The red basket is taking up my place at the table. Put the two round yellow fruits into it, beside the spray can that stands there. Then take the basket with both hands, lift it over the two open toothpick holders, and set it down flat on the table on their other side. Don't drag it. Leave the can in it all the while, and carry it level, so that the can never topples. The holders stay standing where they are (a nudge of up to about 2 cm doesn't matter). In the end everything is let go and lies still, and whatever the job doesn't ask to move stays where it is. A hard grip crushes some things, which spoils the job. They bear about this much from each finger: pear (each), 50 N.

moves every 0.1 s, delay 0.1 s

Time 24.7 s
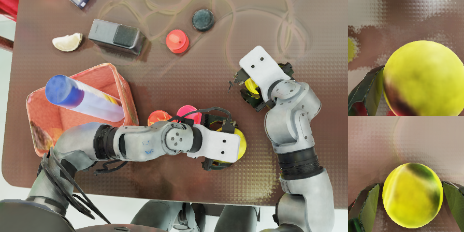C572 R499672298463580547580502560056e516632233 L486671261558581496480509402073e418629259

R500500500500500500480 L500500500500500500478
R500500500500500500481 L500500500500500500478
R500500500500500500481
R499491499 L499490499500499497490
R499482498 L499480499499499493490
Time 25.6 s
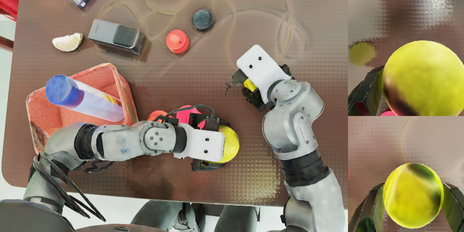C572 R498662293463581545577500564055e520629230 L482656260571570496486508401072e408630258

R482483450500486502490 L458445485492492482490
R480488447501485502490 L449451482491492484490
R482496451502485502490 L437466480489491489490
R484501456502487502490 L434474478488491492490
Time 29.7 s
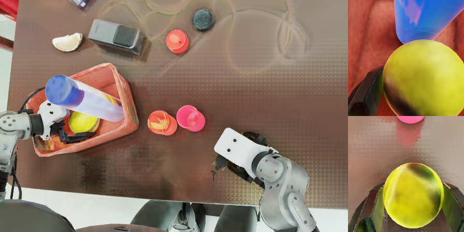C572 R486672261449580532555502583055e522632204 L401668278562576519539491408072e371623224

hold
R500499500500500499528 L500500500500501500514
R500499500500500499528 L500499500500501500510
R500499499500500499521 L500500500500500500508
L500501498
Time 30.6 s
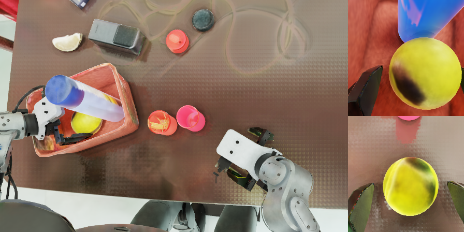C572 R489669259451581532555500583081e524629202 L400664278562576519540490409080e371621223

R542453488502503499500 L492440494505494488500
R550449490504504498500 L497440490508496487500
R556452494506505497500 L504451482512500487500
R559457497506506495500 L509459478515502488500
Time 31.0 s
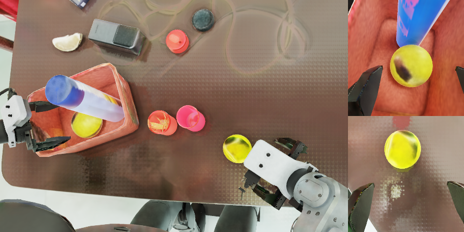C572 R503656253453582533558500581081e526621194 L396648274569568525545487412080e369616216

R550467499505506496500e503476488 L518478464518507488500
R542475500504505496500e504476492 L525490454520511488500
R523484501503503499500 L538501453521516490500
R511490503503502500500 L546505457521519493500e523515461
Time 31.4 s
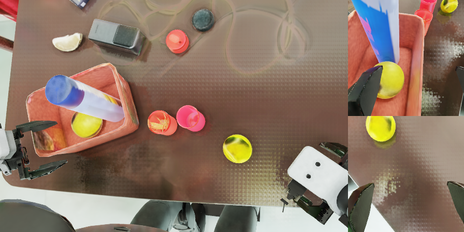C572 R519646252460583539563494578081e526614190 L403641261582549530537496407080e373623202

R504495501 L561506469519522495500e515508479
R502497500e501487497 L572505478517523495500
R502498500e501485497 L581501493516523497500
R501497501 L583500501513522499500
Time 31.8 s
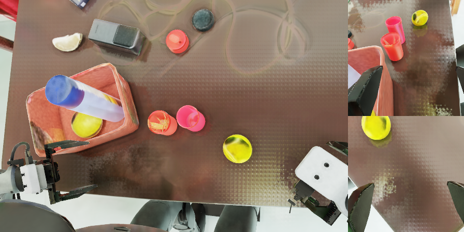C572 R521645251461583539563493577081e527612189 L422643251591538519513517402080e377629197

R501497503 L579502507508519502500
R502499501 L574505508504515503500
R501500499 L567511507500511507500
Re500489498 L563517506497509510500
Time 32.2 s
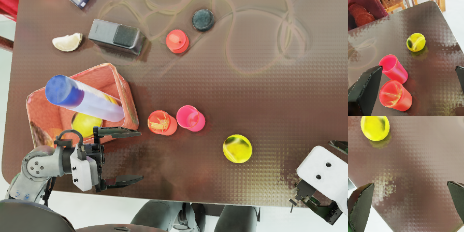C572 R521645252460582541563493577081e527609189 L452640256592538504489536407080e380635223

Re501488498 L561527505492506518500
L560535506489504524500
R500499502 L547544504486500532500
L534549503485497536500
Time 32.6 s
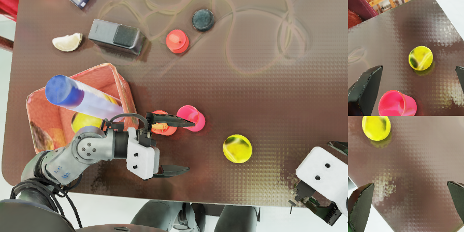C572 R521645252460583540563493577081e527607188 L474646259582556495476527407080e397636249

L519542502488495533500
L511534502490496527500
L503521500494498516500
Re500494499 L501510499497500507500
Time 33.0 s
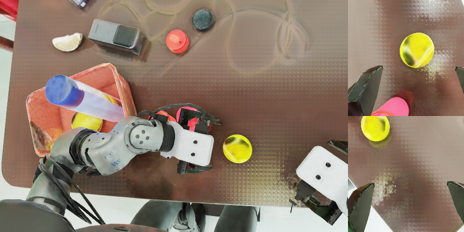C572 R521645252460582540563492577081e527607188 L479657260561579492475509404080e413631258

Re500494499 L501503497
L503500497
L503499497
L503499497
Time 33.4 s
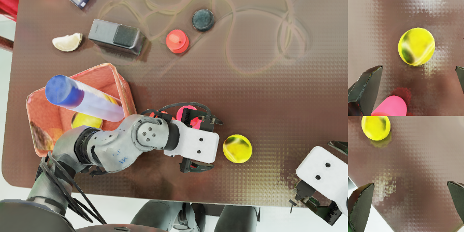C572 R521645252460583540563493577081e527606188 L479658260559580491475508403080e415631258

L502499498
L501499498
L501499499
hold
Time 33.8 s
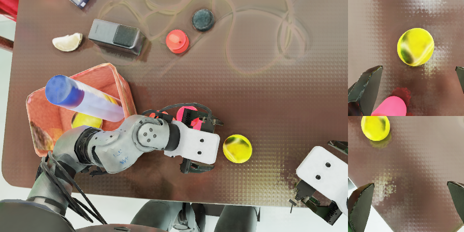C572 R521645252460583540563493577081e527606188 L479658260559580491474508404080e415631258

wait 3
L502502500500500500495
L504503500500500500495
L508508500
L510512501
L515521500
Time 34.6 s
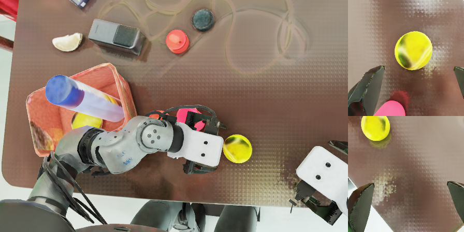C572 R521645252460583540563493577081e527606188 L481659259559580489473507404076e416631258

L518527501
L518526501
L515523503
L511518503
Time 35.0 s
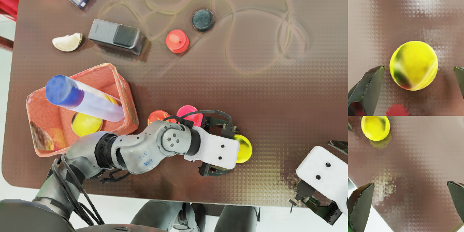C572 R521645252460583540563493577081e527606188 L487668258559580489473507404076e420635255

L510516502
L506510501
L503506501
L500503501
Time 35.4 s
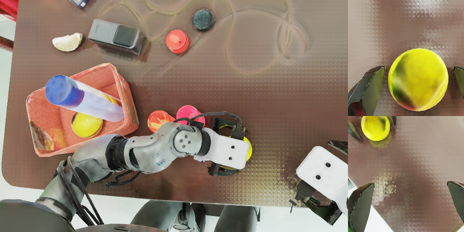C572 R521645252460583540563493577081e527606188 L490671258559580490474507404076e422636254

hold
hold
hold
hold
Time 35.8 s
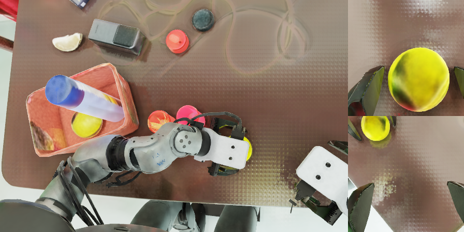C572 R521645252460583540563493577081e527606188 L490672258559580490474507404076e422636254

hold
hold
L500500500500500500460
L500500500500500500460
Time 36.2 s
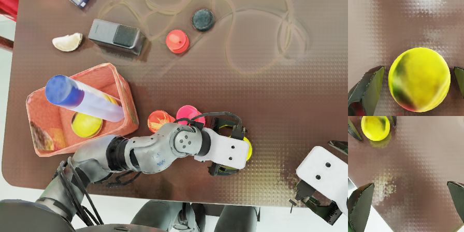C572 R521645252460583540563493577081e527606188 L490672258559580491474508404070e422636254

L500500500500500500471
L500500500500500500479
L500500500500500500479
L500500500500500500479
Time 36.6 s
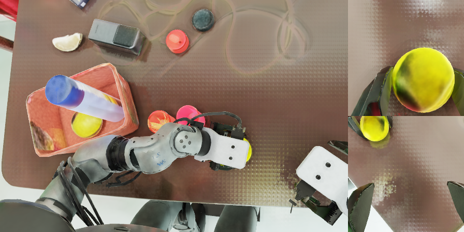C572 R521645252460583540563493577081e527606188 L490672258559580491474508404056e422636254

L500490499500501497490
L499479499500502494490
L495459497499503487490
L490445497498503482490
L479437492496503479490
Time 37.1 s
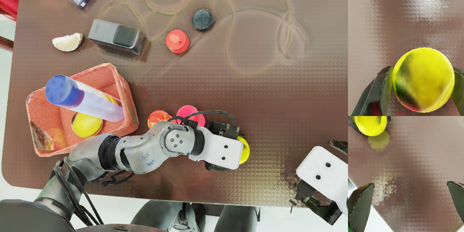C572 R521645252460583540563493577081e527606188 L488662258567573489473510404056e417636254

L469438490494501479490
L453446487493498481490
L442454486493495484490
L431467485493492489490
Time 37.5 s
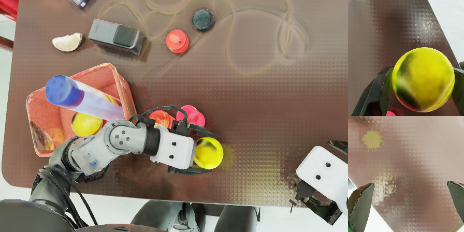C572 R521645252460583540563493577081e527606188 L476646255580558484476506403056e405637251

L427475484493490491490
L424485486494489495490
L424488488496488496490e445486423
L424489495501488499490e457477421
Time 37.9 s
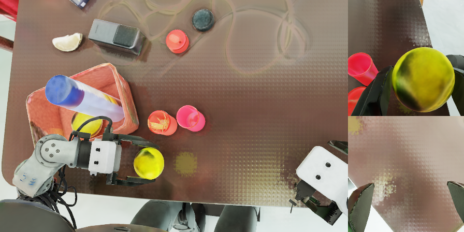C572 R521645252460583540563493577081e527606188 L450641251586550489491494401056e386639234

L424488500504488500490
L423488513510488505490
L420492520513486511490
L422496530517485518490e490475480
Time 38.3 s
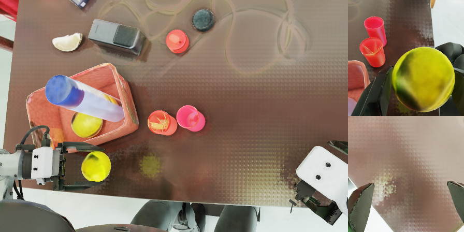C572 R521645252460583540563493577081e527606188 L424638251586551502506495400056e375633211

L426497536520484523490
L435497544522483528490
L442499547522482531490
L449505546518481532490e491477503
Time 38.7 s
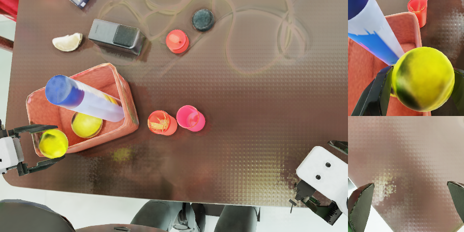C572 R521645252460583540563493577081e527606188 L401638264568567531522522405056e372626208

L453510544514481531490e491476503
L466518532505484525490
L476522525500487519490
L487534513491490514490
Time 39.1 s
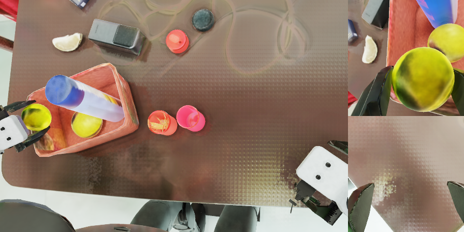C572 R521645252460583540563493577081e527606188 L386644279532578553530545416056e370619211

L494541507486493512490
L496543502486493510490
L495541500487493508490
L496535498490494506490
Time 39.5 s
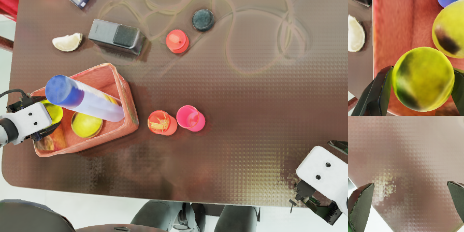C572 R521645252460583540563493577081e527606188 L386655282520587545531538413056e369616216

L495529498492495506490
L495524497493496505490
L494520498494496505490
L495518497495497504490
